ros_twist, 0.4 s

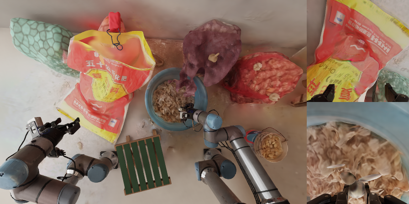R 404 -147 153, 21 37 -90, -87 49 0, 28. L 374 486 438, 48 -1 -88, 2 100 0, 87. Camera 420 72 1095, 5 -2 -100, -2 -100 1

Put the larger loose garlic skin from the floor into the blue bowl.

right_twist: {linear: {x: -0.002, y: 0.001, z: -0.015}, angular: {x: 0.00, y: 0.00, z: 0.00}}
right_gripper: {position: 0.000}
left_twist: {linear: {x: 0.000, y: 0.000, z: 0.000}, angular: {x: 0.00, y: 0.00, z: 0.00}}
left_gripper: {position: 0.087}
